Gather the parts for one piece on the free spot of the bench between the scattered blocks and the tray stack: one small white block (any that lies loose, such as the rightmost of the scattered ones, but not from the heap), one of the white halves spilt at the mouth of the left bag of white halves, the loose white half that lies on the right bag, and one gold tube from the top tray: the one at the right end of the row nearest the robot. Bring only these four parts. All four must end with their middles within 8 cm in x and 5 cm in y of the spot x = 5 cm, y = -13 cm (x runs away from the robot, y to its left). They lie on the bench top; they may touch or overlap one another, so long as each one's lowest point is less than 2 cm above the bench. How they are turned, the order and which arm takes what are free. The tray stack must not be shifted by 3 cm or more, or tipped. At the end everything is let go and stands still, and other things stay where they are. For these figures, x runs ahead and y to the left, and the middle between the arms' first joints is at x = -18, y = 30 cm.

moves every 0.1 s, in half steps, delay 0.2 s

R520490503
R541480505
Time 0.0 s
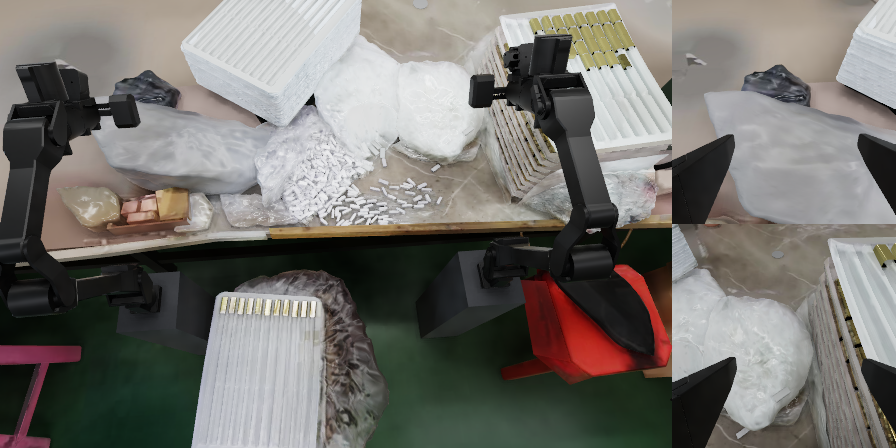C568 R586676406495564576600499507087 L375677392494565576600501507087

R574482509498504499492
R595486511495508497492
R619492513493510498479
R630496516491512497488
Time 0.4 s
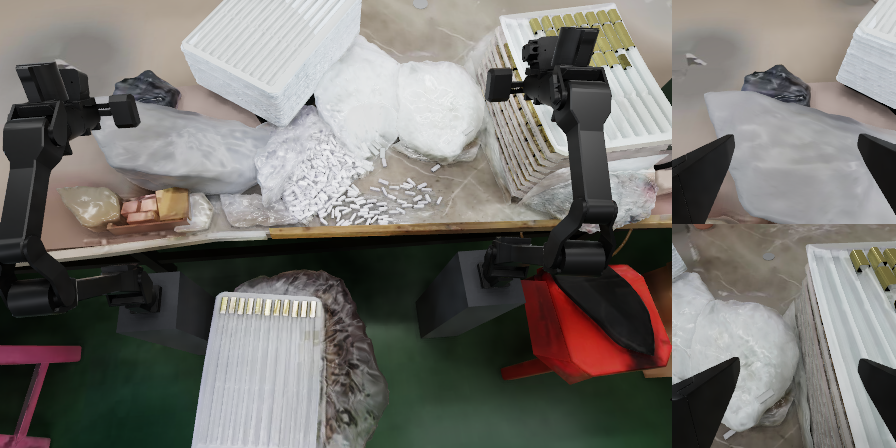C568 R597673407497565576600499504077 L375677392494565576600501507087

R639500517491514497473
R636500516491514497492
R636500516491512497482
R634502515491512498500
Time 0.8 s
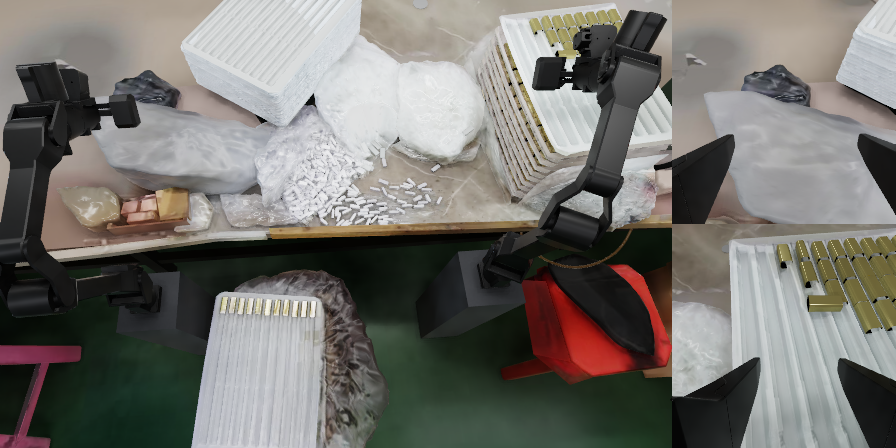C568 R623672410505570572600498496044 L375677392494565576600501507087

R617504513493508498494
R601504512495508497507
R572502510
R554504507
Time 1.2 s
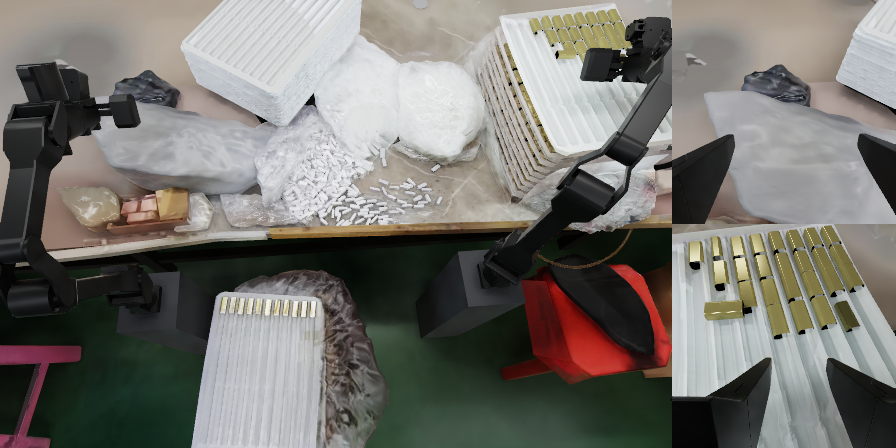C568 R648673413511573567599496488037 L375677392494565576600501507087

R528502502
R509500502
hold
hold
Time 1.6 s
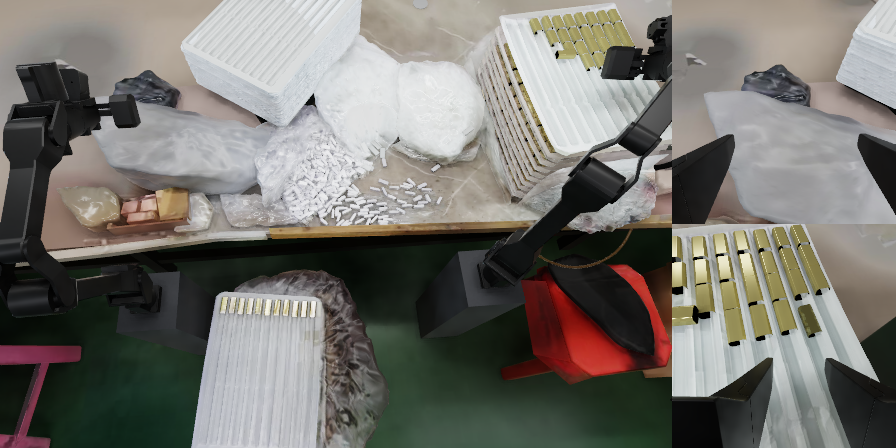C568 R657673414512574567599495487036 L375677392494565576600501507087

hold
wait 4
R509506516502500499470
R518514532502502499470
R526518545502504499484
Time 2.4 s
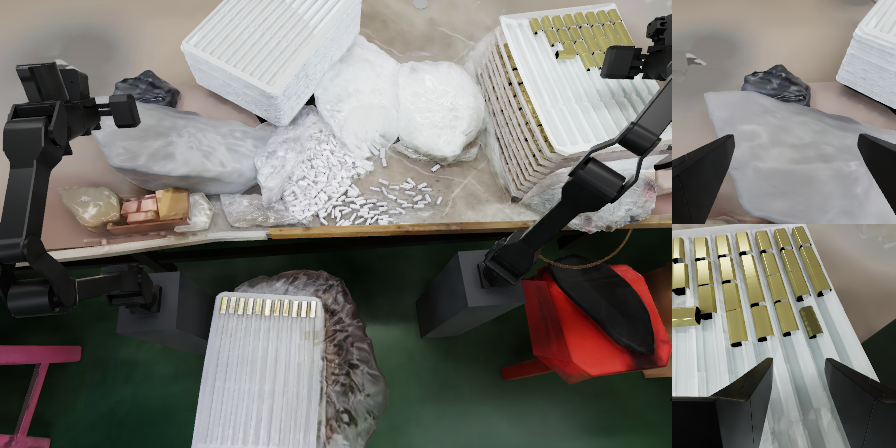C568 R657673415512573567599495488029 L375677392494565576600501507087

R527518550503504497506
R526522545501502498505
R521526537500502500505
R514520521499502502505
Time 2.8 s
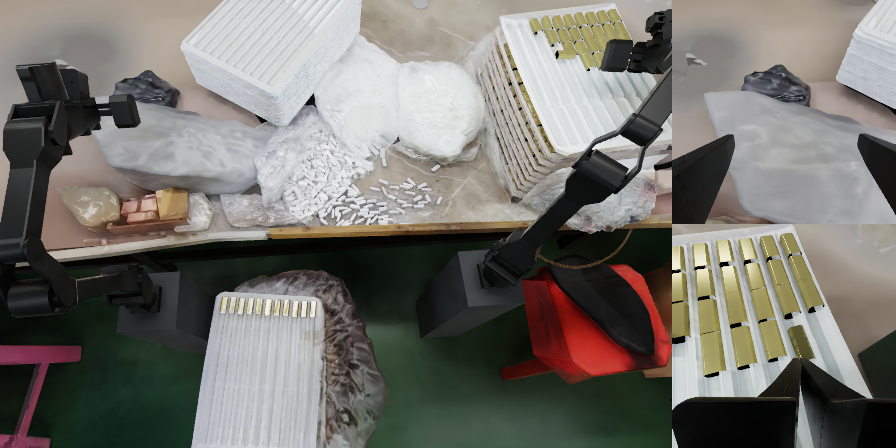C568 R662677424514572568599494486000 L375677392494565576600501507087

R507518510499500502505
R504516505499500502505
R503516503498500501505
R503516503496500501505
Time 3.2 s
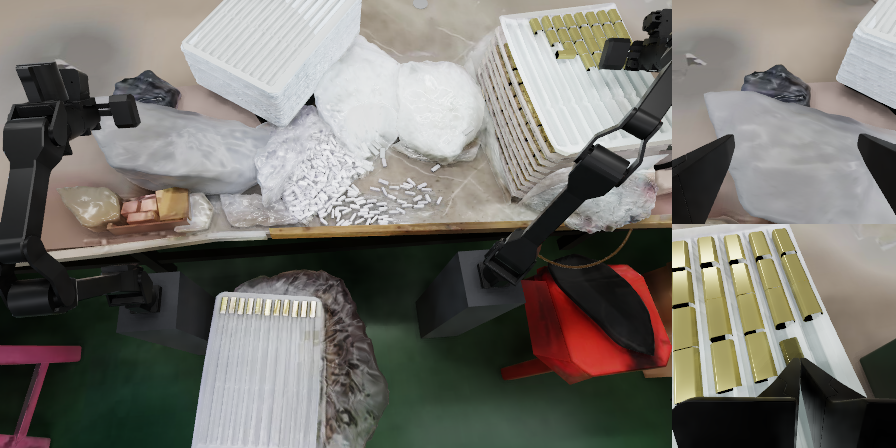C568 R665681428514573567599495485000 L375677392494565576600501507087

R503518503497500503505
R502510501499500502505
R503506495498500501505
R502506491498500501505
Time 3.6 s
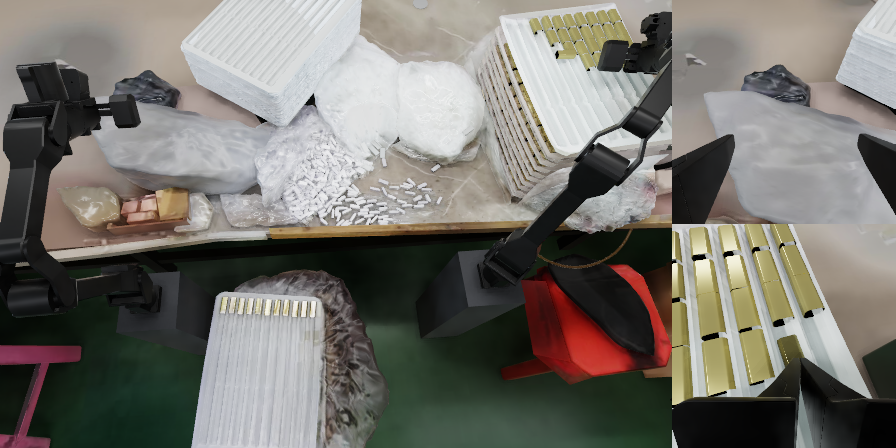C568 R665683428513574566599496485000 L376677392494565576600501507087

R502504487500500500505
R504504486498500501505
R503506489499500502505
R502498491500500500505
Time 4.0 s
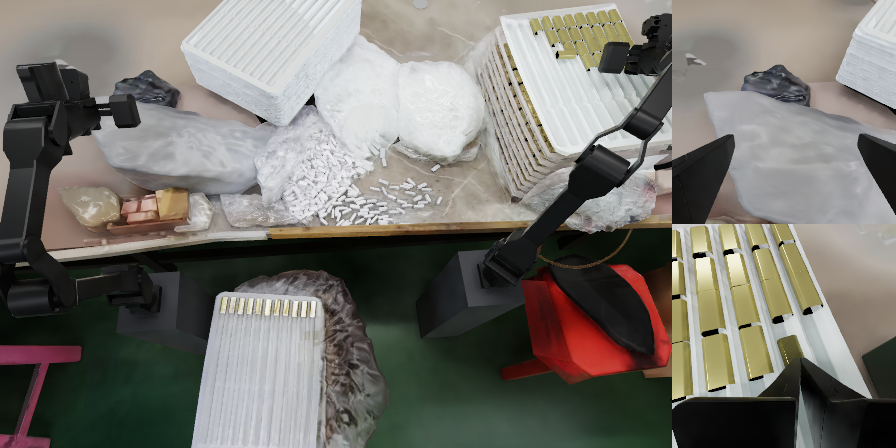C568 R666683427513573567599496485000 L376677392494565576600501507087

R498490492501500498505
R496484495503500497524
R493480498503500497524
R498488499502500499512
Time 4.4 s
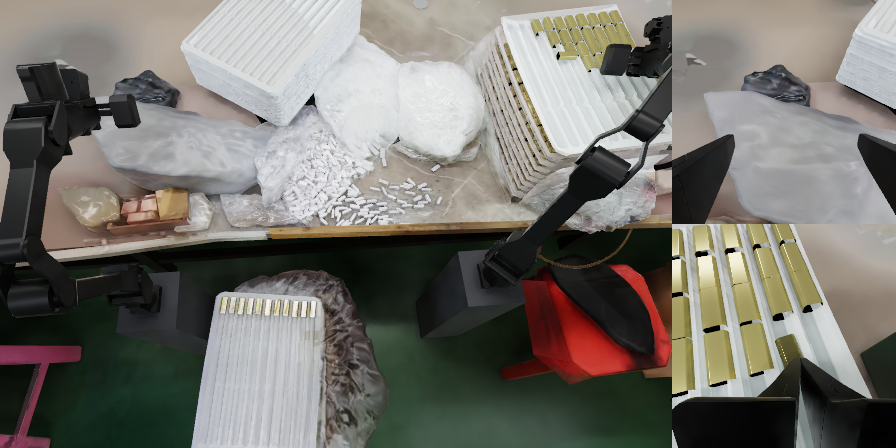C568 R666683425513574566599496485007 L376677392494565576600501507087

R500496500
hold
hold
hold
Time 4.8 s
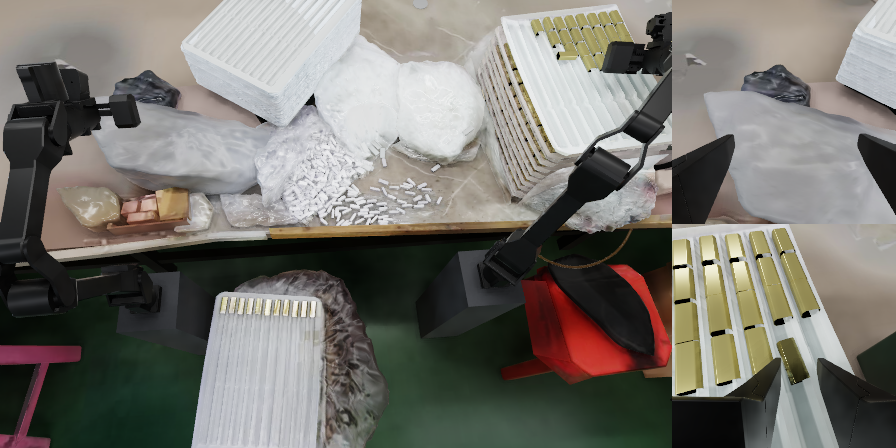C568 R665680425514572567599495485025 L376677392494565576600501507087

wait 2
R501510504498500501481
R502520508496500501481
R504522507497500503493
R506518505497500503506
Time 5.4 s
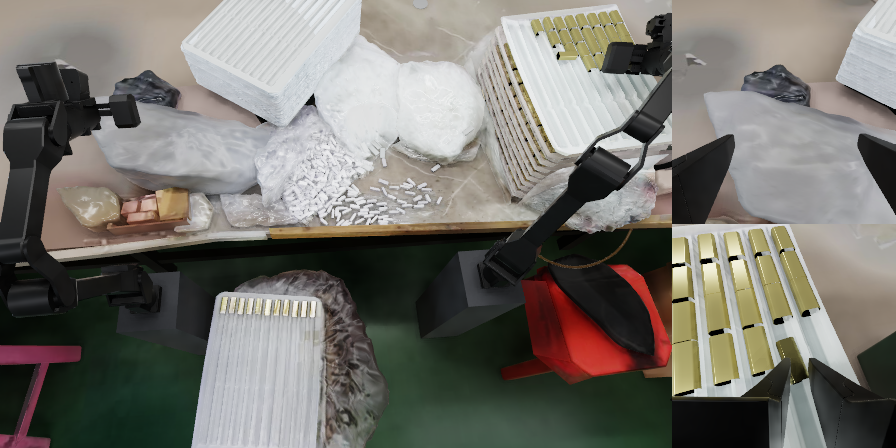C568 R666681425514573567599495485006 L376677392494565576600501507087

R504508501498500501505
R501504498498500501505
R501506496499500502505
R504506493498502501505
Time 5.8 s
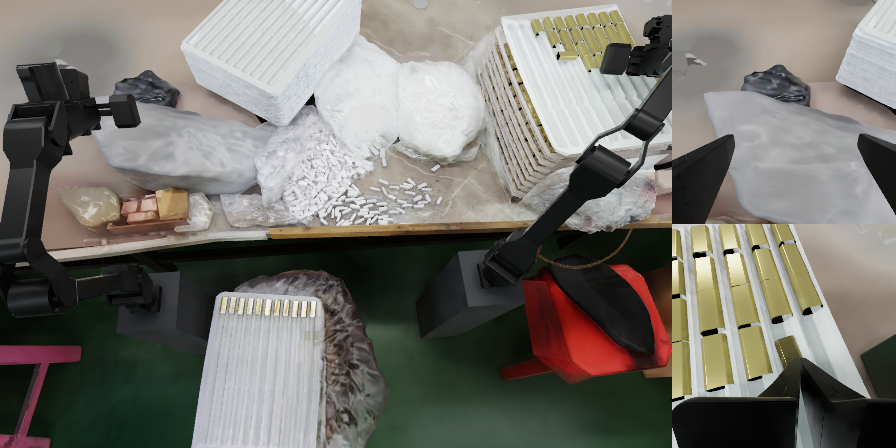C568 R666683426513574566599496485000 L376677392494565576600501507087

R503504491500502500505
R503506491498500501505
R502498491500500500505
R500488492501500498505
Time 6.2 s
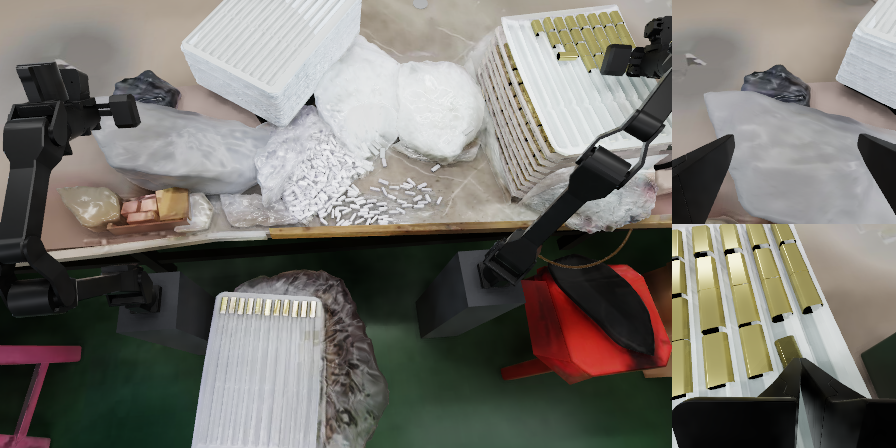C568 R666683425513573567599496485000 L376677392494565576600501507087

R496484495503500497524
R497480497503502497524
R497488497501502498512
R498494499
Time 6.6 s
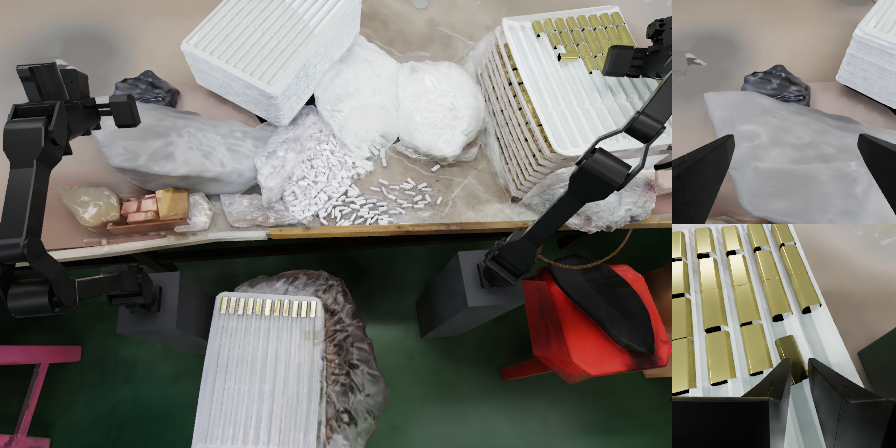C568 R666682424514573567599495485020 L376677392494565576600501507087

hold
hold
hold
hold
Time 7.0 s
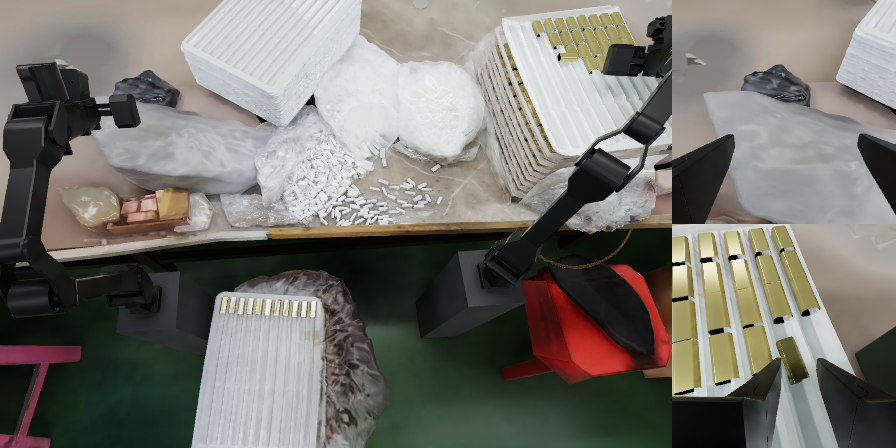C568 R666681423515573567599494484024 L376677392494565576600501507087

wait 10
R502508506499498502481
R504516507497500503481
R504518507497500503494
R504518505497500503506
R504508501498500501505
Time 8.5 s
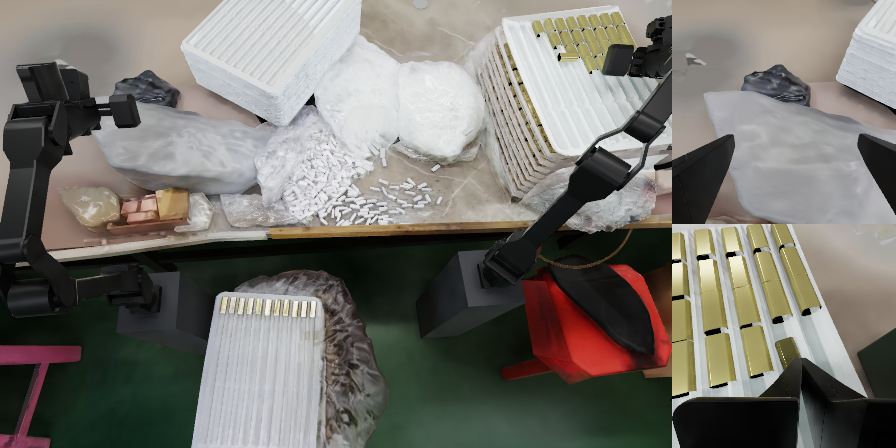C568 R666683424514574566599495485000 L376677392494565576600501507087

R503506497498500501505
R501506496499500502505
R504504493501500502505
R504502493500500500505
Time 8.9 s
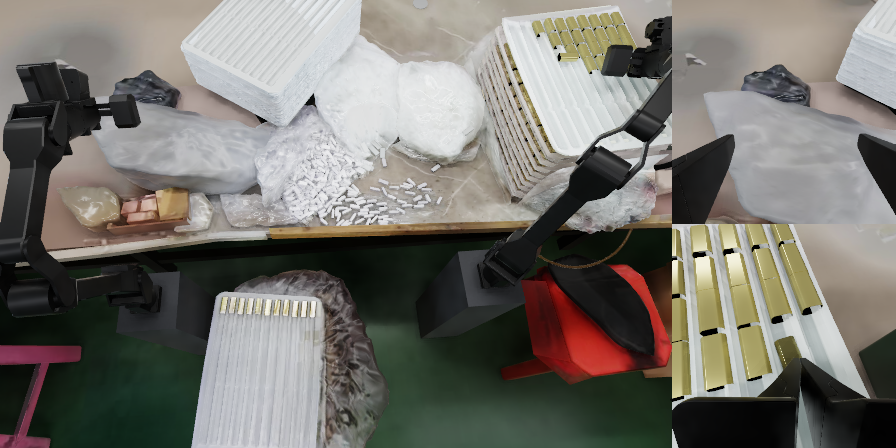C568 R666683425513574566599496485000 L376677392494565576600501507087

R503504491498500501505
R500496492499500498505
R498488492501500498505
R496482495503500497524
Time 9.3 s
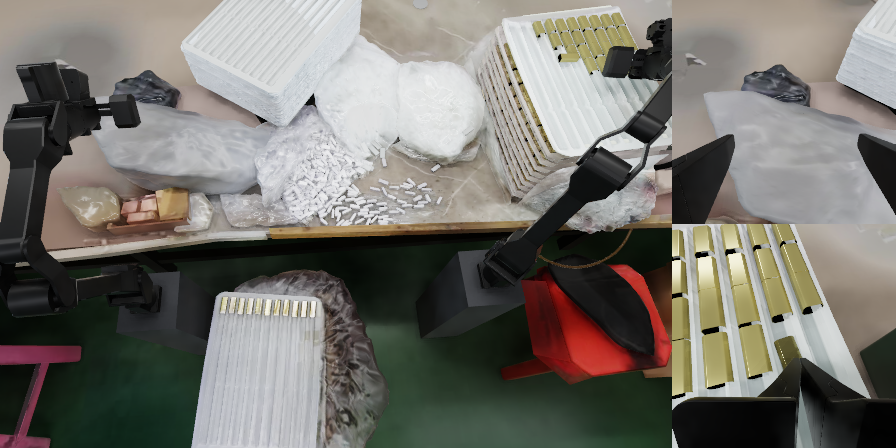C568 R667683424512574567599497485000 L376677392494565576600501507087

R497480497503500497524
R496486499501500498512
R500494500
hold
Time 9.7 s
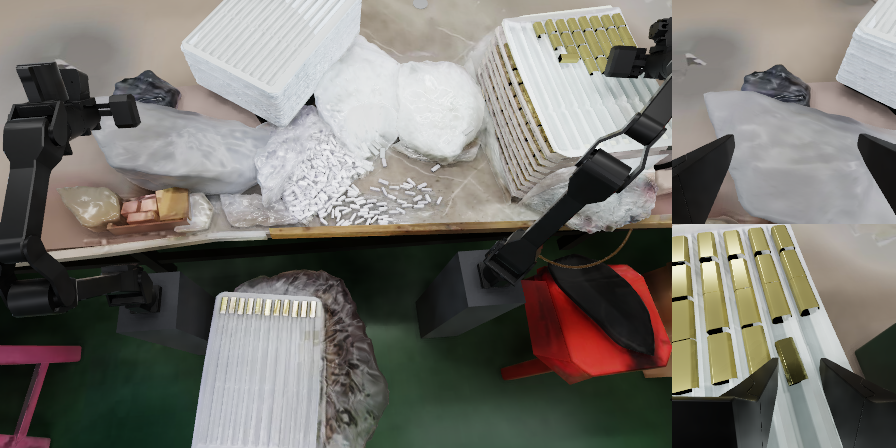C568 R666681422514573567599495485026 L376677392494565576600501507087

hold
hold
hold
R501508504501500502481
R502520508497500503481
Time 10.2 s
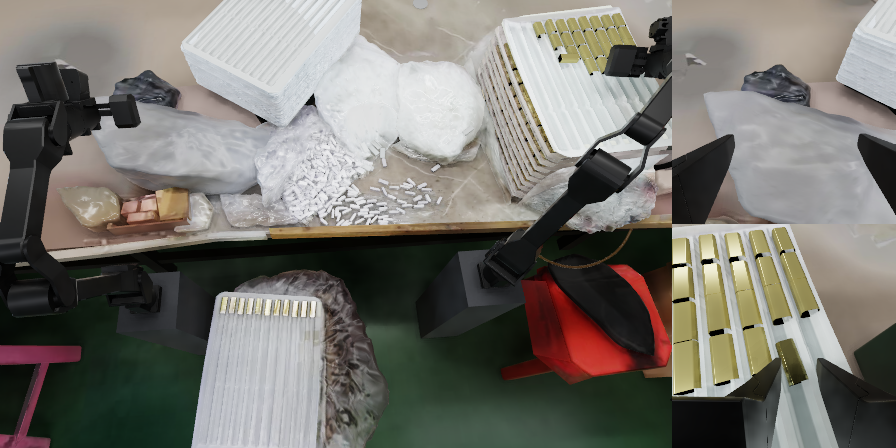C568 R666680422515573567599494485024 L376677392494565576600501507087

R502522508497500503493
R504520505497500503506
R501510502499500502505
R501504498500500500505
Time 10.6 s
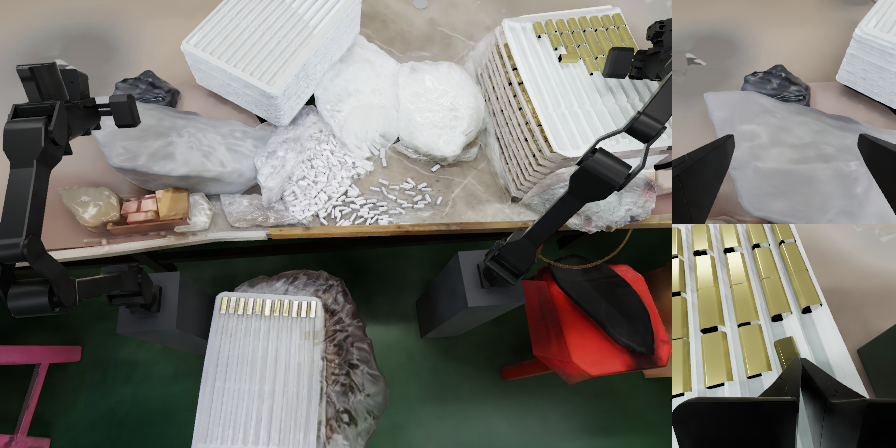C568 R667683423514574566599495485000 L376677392494565576600501507087

R503504495501500502505
R502506493499500502505
R502504491499500502505
R500504494498500501505
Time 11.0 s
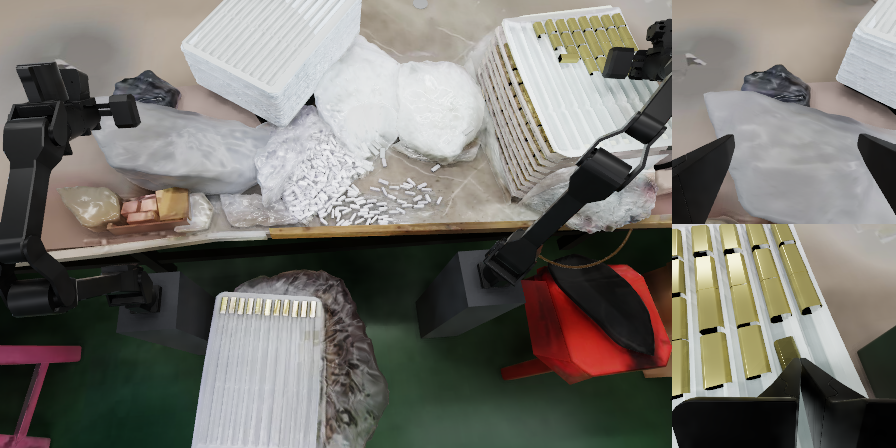C568 R667683423513573567599496485000 L376677392494565576600501507087

R500498492499500498505
R498486492501500498505
R496484493501500498524
R495480497503500497524
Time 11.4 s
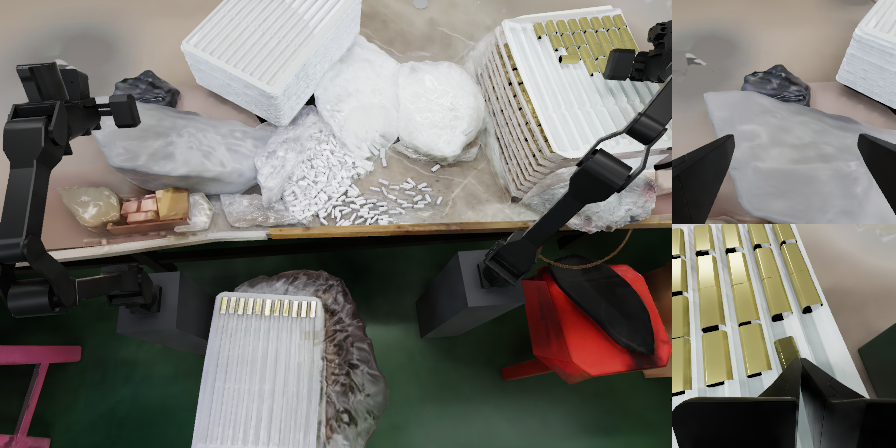C568 R667683422513574566599496485000 L376677392494565576600501507087

R498486499504500499513
R498494501
hold
hold
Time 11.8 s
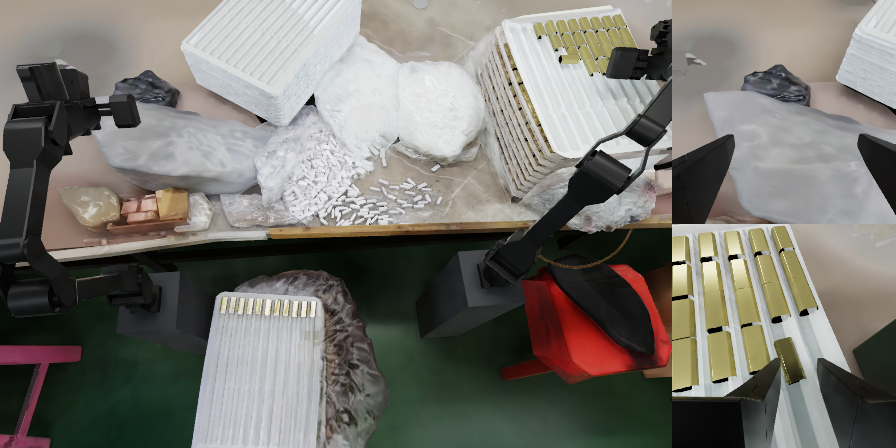C568 R666680421514573567599494485025 L376677392494565576600501507087

hold
R499502490
R502506479
R503512476498500501500
R505516482497500503500
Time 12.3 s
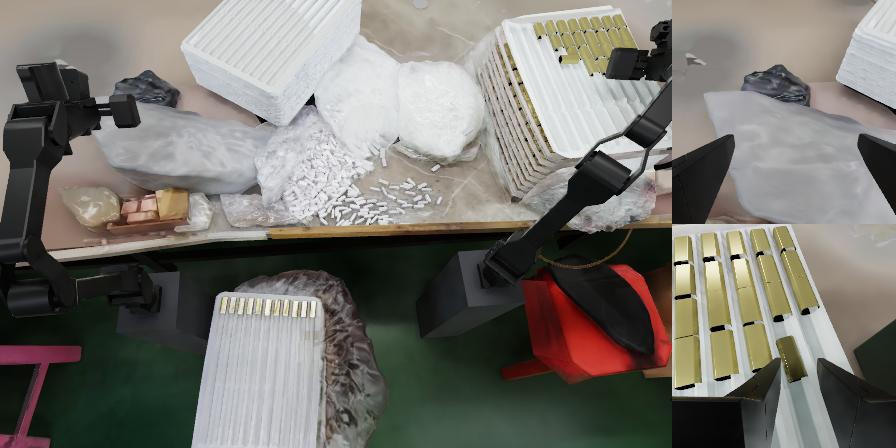C568 R666680420514572567599495485025 L376677392494565576600501507087

R503514491
R504514499497500503500
R503514503
R502514501
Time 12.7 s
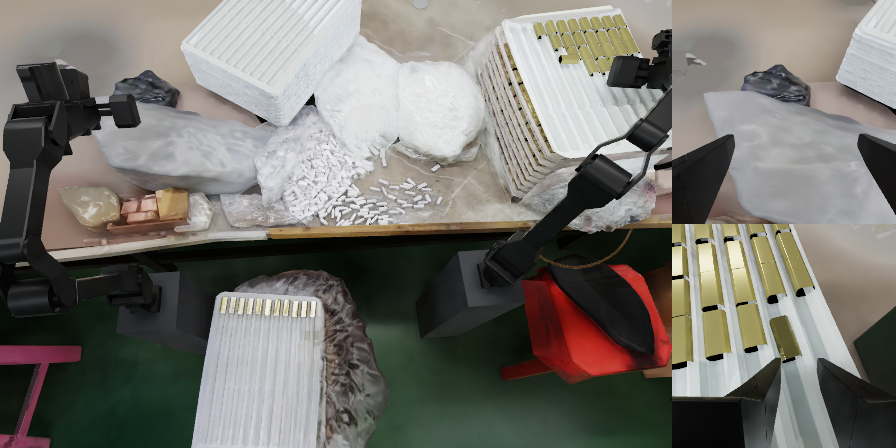C568 R667683417513573567599496484025 L376677392494565576600501507087

R499510502
R499504504
R497504509
R498504513
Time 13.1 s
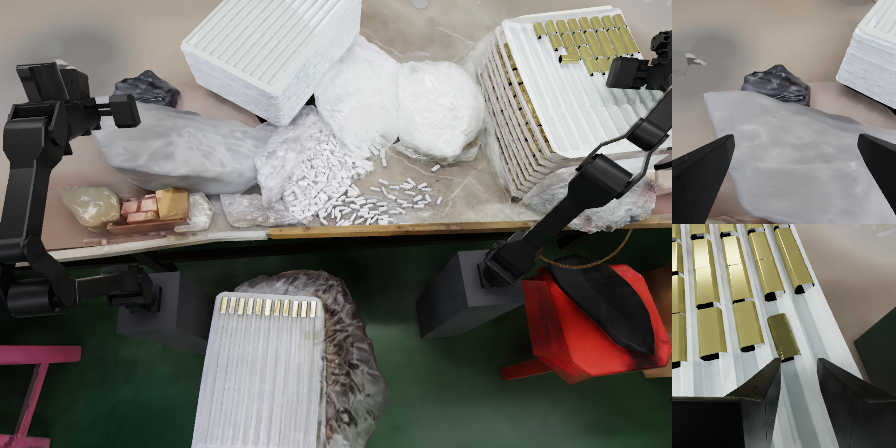C568 R667684418513573566599496485025 L376677392494565576600501507087

R496506516
R496506516
R496506514
R496504514
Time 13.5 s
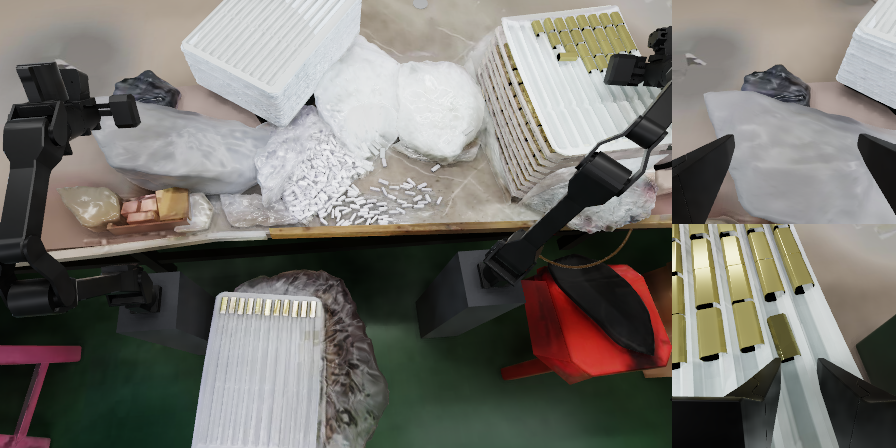C568 R667684420513574566599496485025 L376677392494565576600501507087

R497496505
R496490501
R494484502501500498500
R496480507
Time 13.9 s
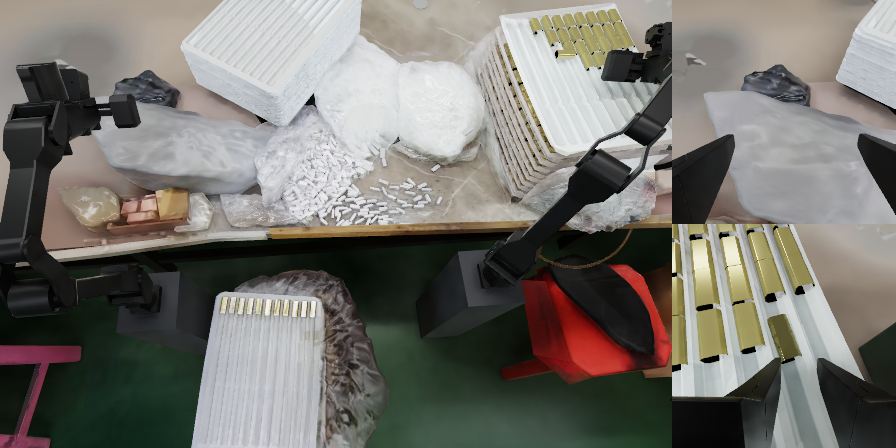C568 R666684422513574566599496485025 L376677392494565576600501507087

R495486518503500497500
R495490524
R497496518
R500498506
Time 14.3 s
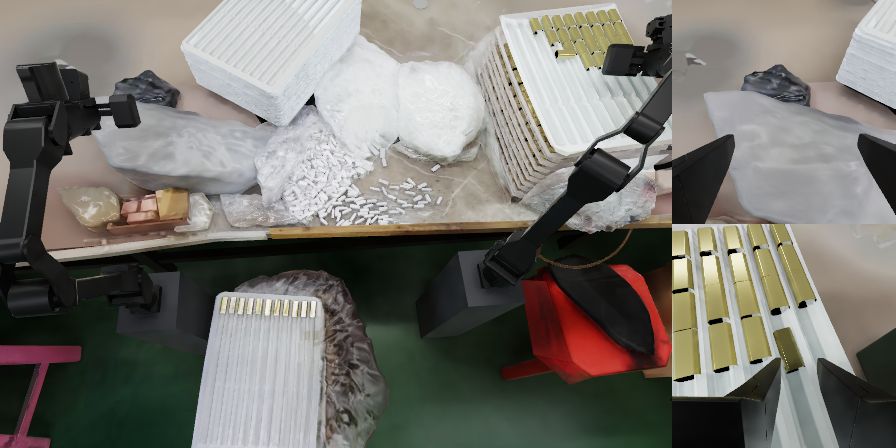C568 R665681424514573567599494485025 L376677392494565576600501507087

hold
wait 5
R500504500
R499508502
R503514503497500503500
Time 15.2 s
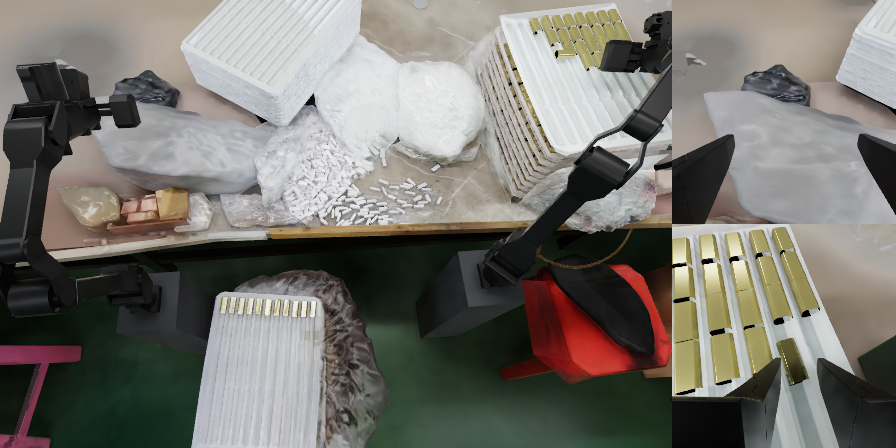C568 R665680426514573567599494485025 L376677392494565576600501507087

R503516503
R503514503
R501514504498500501500
R503510503
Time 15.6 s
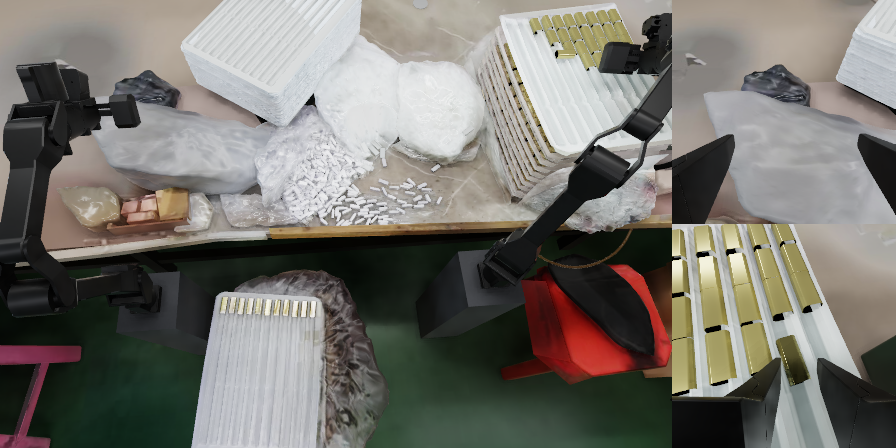C568 R665683427513574566599495485025 L376677392494565576600501507087

R501504502498500501500
R500504500498500501495
R500502500499500502495
R500502500500500500491
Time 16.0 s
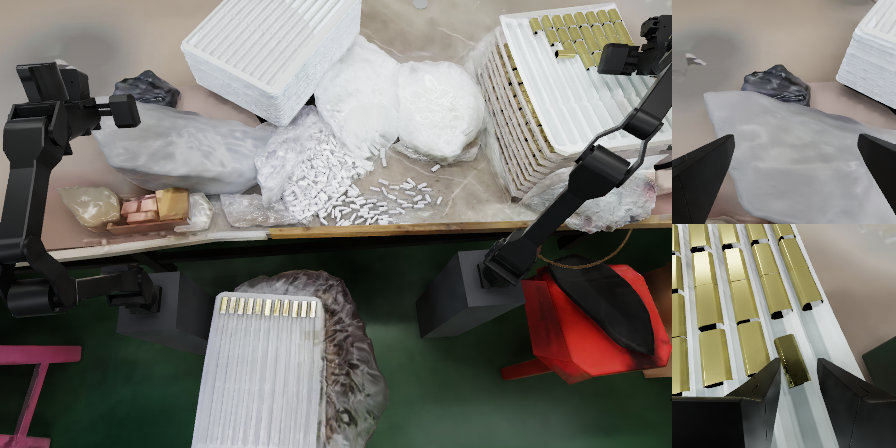C568 R665684427513574566599496485023 L376677392494565576600501507087

R502502499500500500491
R499502498500500500495
R500500500500502500493
R500500500500500500495
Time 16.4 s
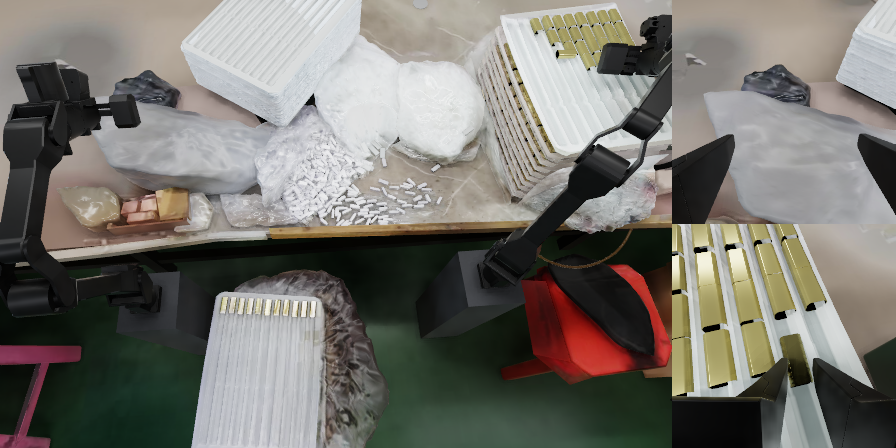C568 R665684427513574566599496485016 L376677392494565576600501507087

R501502498498500501495
R498500501500500500505
hold
hold
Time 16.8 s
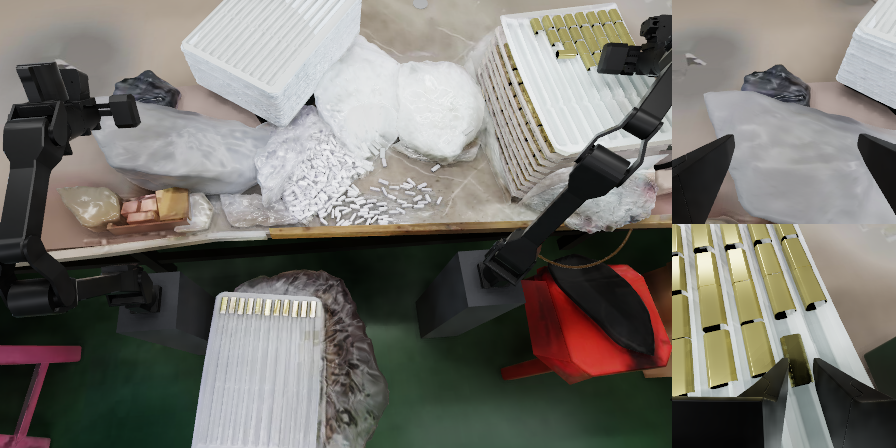C568 R665684427513574566599496485015 L376677392494565576600501507087

hold
hold
R498496501
R498492499
R498484494503500497500
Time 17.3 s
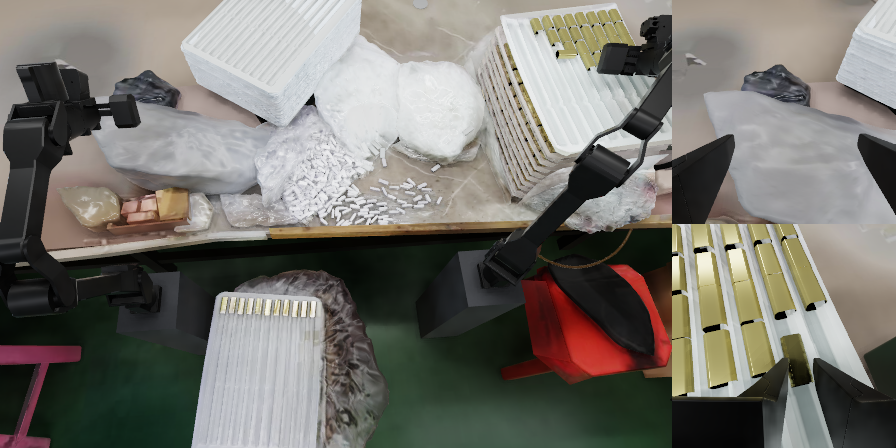C568 R665684427513574566599496485015 L376677392494565576600501507087

R496478495505500496500
R498486499
R502494499
hold
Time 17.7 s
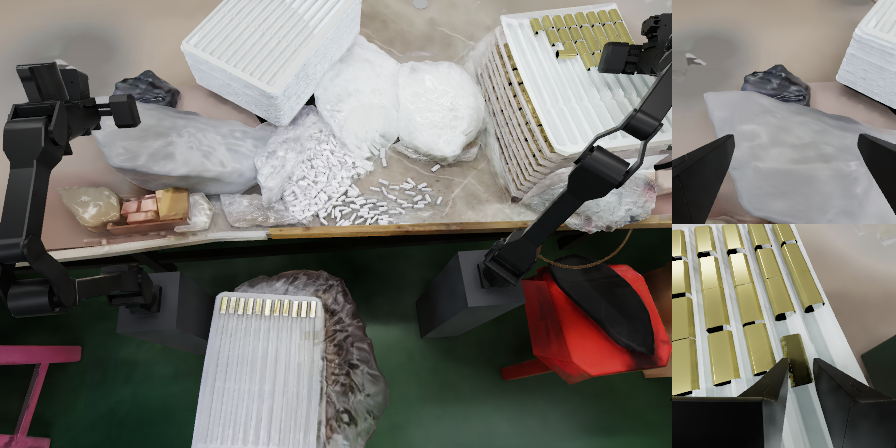C568 R665682426514573567599495485015 L376677392494565576600501507087

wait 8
R498490499501500498500
R494480495503500497500
R493468492505500494500
R492458488507500494500
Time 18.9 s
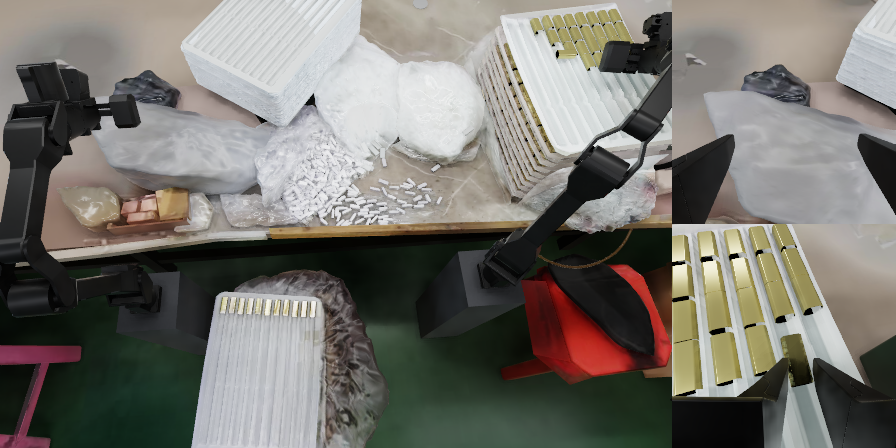C568 R665681426514573567599495485015 L376677392494565576600501507087

R465460481505500496500
R441466476
R413470465498500501500
R398468457496502501500
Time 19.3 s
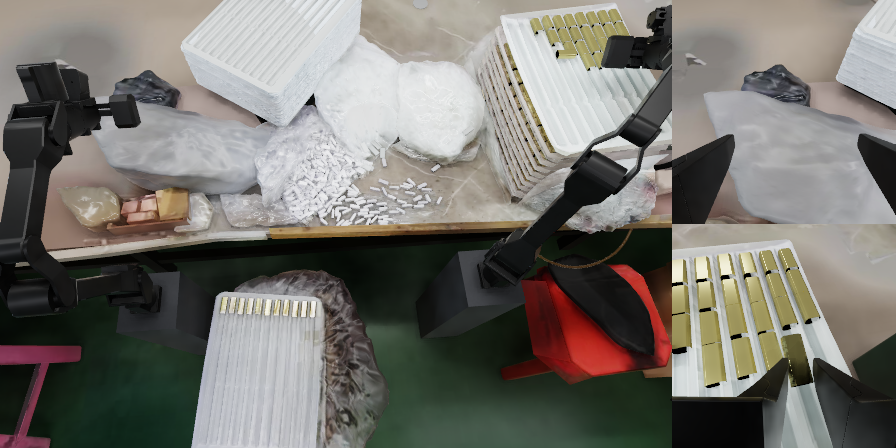C568 R660673423517569570598492485015 L376677392494565576600501507087

R385470449494502500500
R380474448494502500500
R377484445494502500500
R375492443492502502500
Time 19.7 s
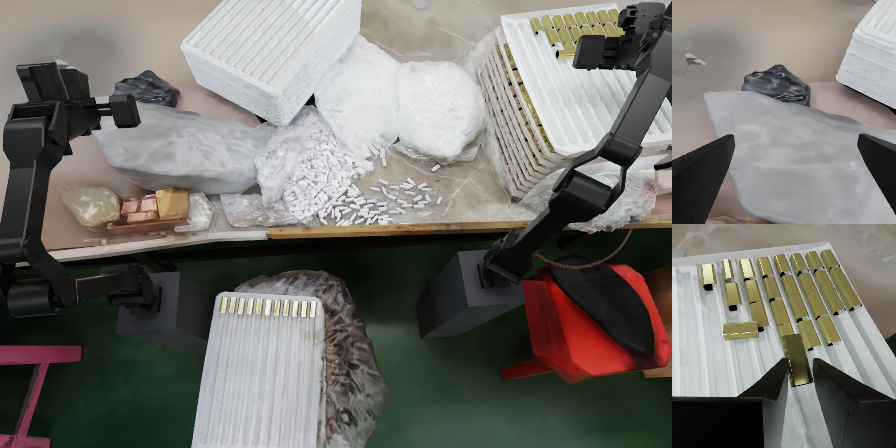C568 R638666415517571568598492484015 L376677392494565576600501507087

R378506440492504502500
R380518440492502502500
R383538443492502500500
R387550444492502500500
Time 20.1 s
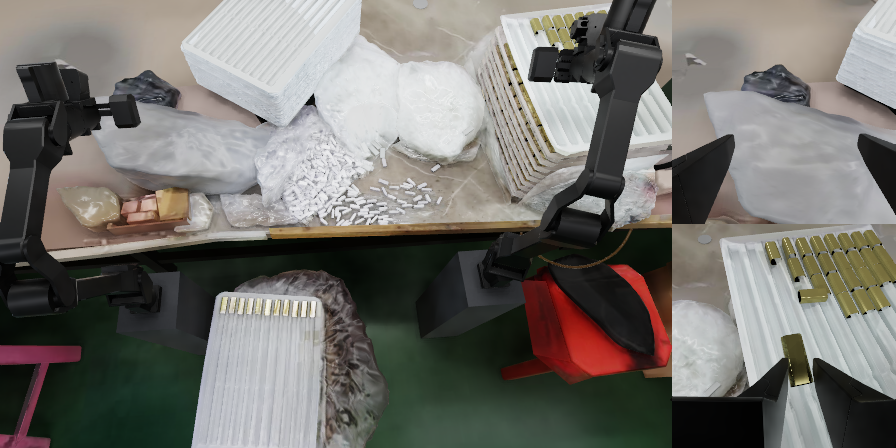C568 R613665403517574565598491484015 L376677392494565576600501507087

R401574446492504500500
R412590449492504500500
R429610458492504500500
R442616467494502502500
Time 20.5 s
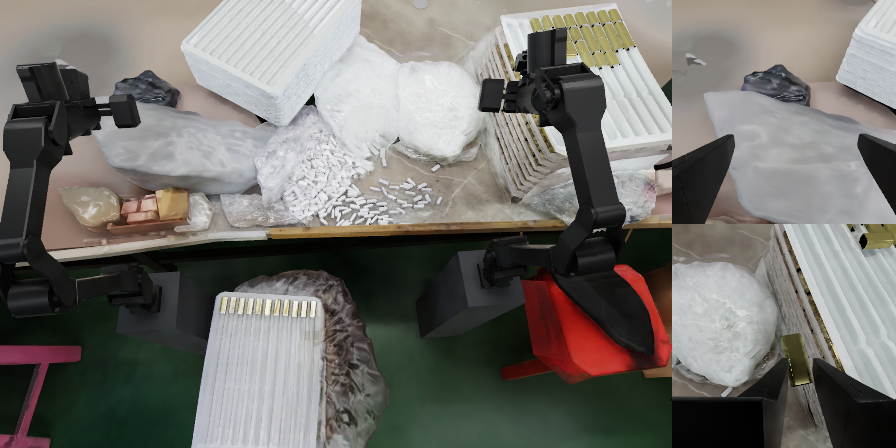C568 R591676392518578560598490483015 L376677392494565576600501507087

R463628473492502502500
R475634478493502504500
R489636483494502502500
R497634488496502501500
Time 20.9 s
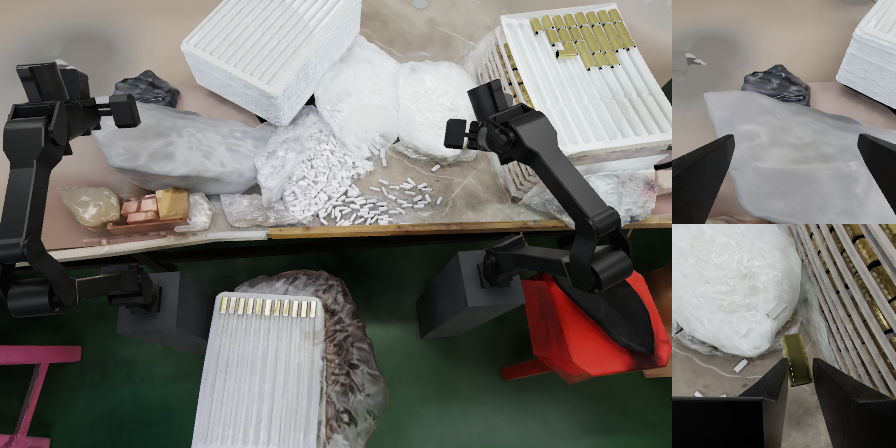C568 R581700385518581556598490482015 L376677392494565576600501507087

R504626493
R509614495498502499500
R508588498
R508566500
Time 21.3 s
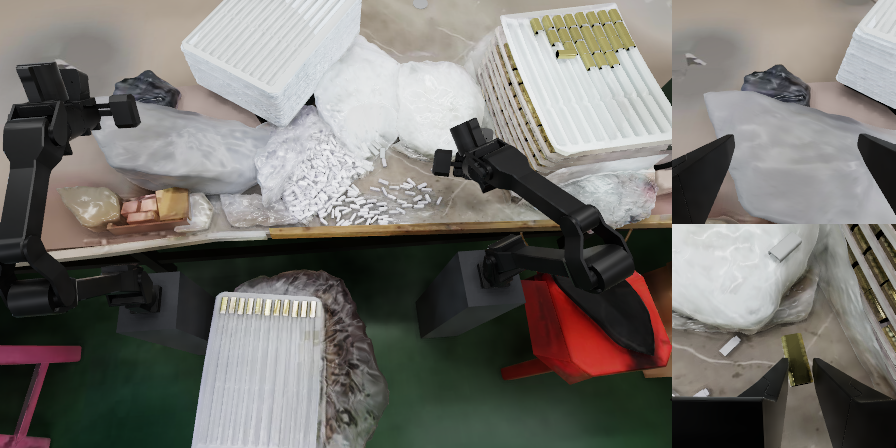C568 R580726383518583553598491481015 L376677392494565576600501507087

R506544500
R504532499
R502516499
R502506499
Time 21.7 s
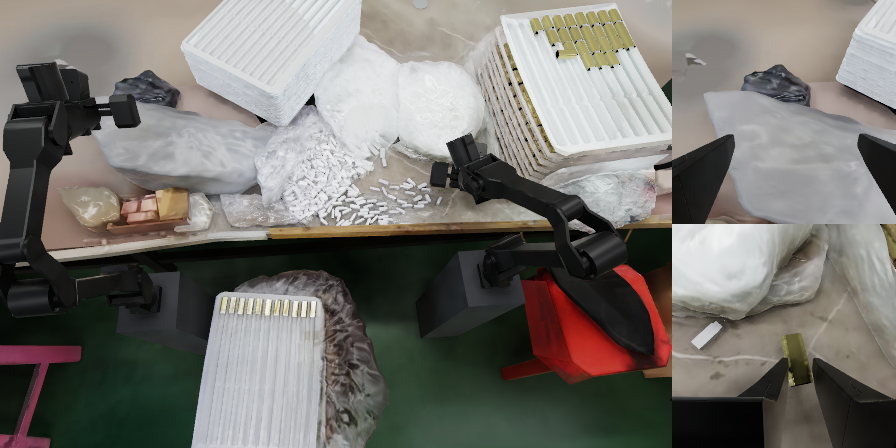C568 R582738383519583553598491480015 L376677392494565576600501507087

R502502499
hold
hold
hold
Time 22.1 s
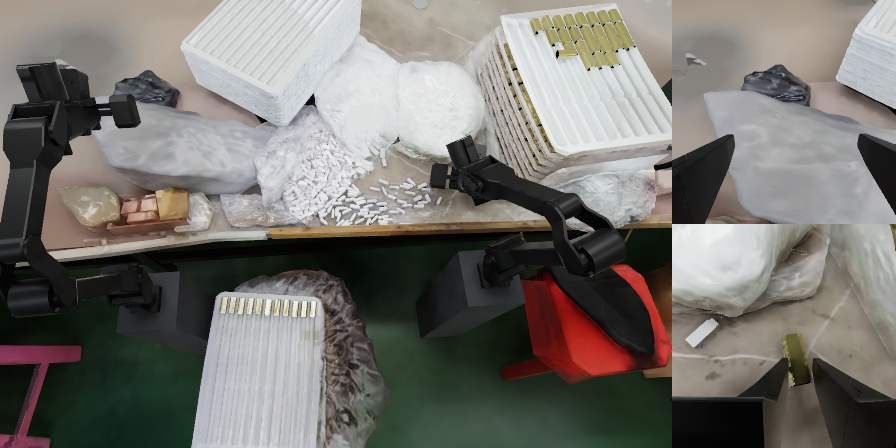C568 R582739383519583553598491480015 L376677392494565576600501507087

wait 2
R500500500500500500514
R500498500500500500510
R499486498500500500505
R499474498500500500494
R480468483495508506506
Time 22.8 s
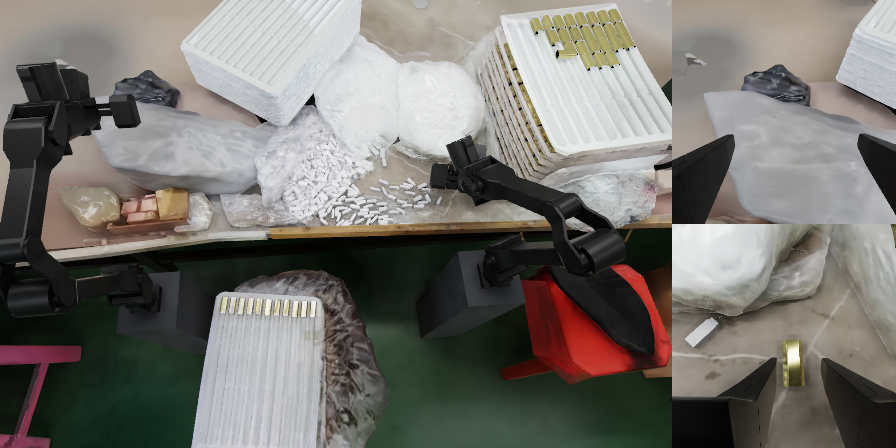C568 R582739383519583553598491480025 L376677392494565576600501507087

R464470469491516511500
R447480453486530517500
R435490444482540518500
R435498444486538515505
